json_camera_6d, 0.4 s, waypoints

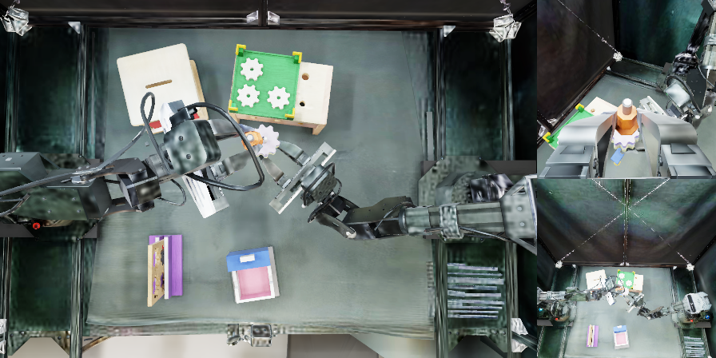R -9 -62 668, -75 -67 2, -67 74 -5, 17. L -25 -55 519, 81 -33 48, 40 91 -5, 20. Camera 884, 2 -6 -100
{"right": {"position": [-0.009, -0.062, 0.668], "rotation": [-0.018, 0.057, 0.998, -0.666, 0.744, -0.054], "gripper": 0.017}, "left": {"position": [-0.025, -0.055, 0.519], "rotation": [0.424, -0.234, -0.875, 0.404, 0.914, -0.049], "gripper": 0.020}}

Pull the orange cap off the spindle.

{"right": {"position": [-0.009, -0.062, 0.669], "rotation": [-0.014, 0.055, 0.998, -0.666, 0.744, -0.050], "gripper": 0.000}, "left": {"position": [-0.085, -0.025, 0.523], "rotation": [0.299, -0.096, -0.949, 0.211, 0.977, -0.032], "gripper": 0.000}}
